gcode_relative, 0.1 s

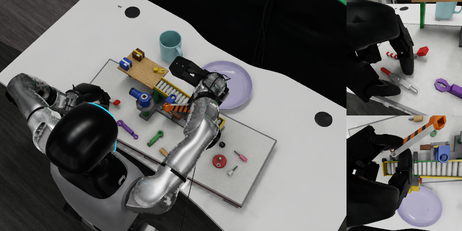R 343 -34 203, -61 30 -73, 79 31 -53, 7, tips -8 78 128, -6 95 127, -48 45 62. L 235 232 57, -9 -23 -97, -99 12 6, 25, tips 5 -72 131, 6 -102 130, -40 -46 63. Camera -286 -384 1383, 42 27 -86, 55 -84 0

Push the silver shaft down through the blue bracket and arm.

T1 G91 G1 X0.0 Y0.0 Z0.0 A0.0 B0.0 C0.0 S0.0
T2 G91 G1 X-0.2 Y-0.6 Z-2.2 A0.0 B0.0 C0.0 S21.6
